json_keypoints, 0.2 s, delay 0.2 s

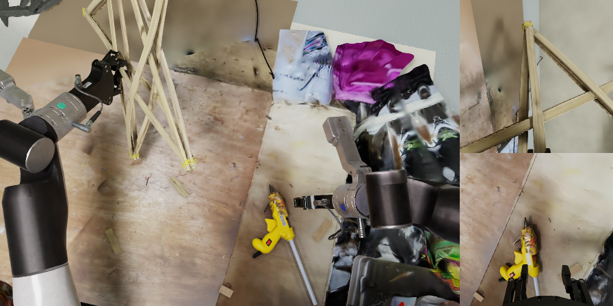R 345 -238 121, 31 17 -93, -12 -97 -22, 47. L 669 60 251, 65 -63 -42, 37 -22 90, 15. Camera 169 -12 987, 35 -10 -93, -28 -96 0
{"right": {"points": [307.9, -258.3, 232.6, 349.5, -205.1, 127.9, 341.3, -270.3, 113.1]}, "left": {"points": [590.7, 135.5, 300.7, 675.5, 55.9, 266.6, 662.7, 63.4, 235.0]}}

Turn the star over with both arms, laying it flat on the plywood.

{"right": {"points": [307.9, -258.4, 232.6, 349.4, -205.8, 127.7, 341.4, -269.9, 113.2]}, "left": {"points": [600.1, 119.0, 291.5, 684.2, 36.7, 265.7, 677.1, 37.8, 247.1]}}
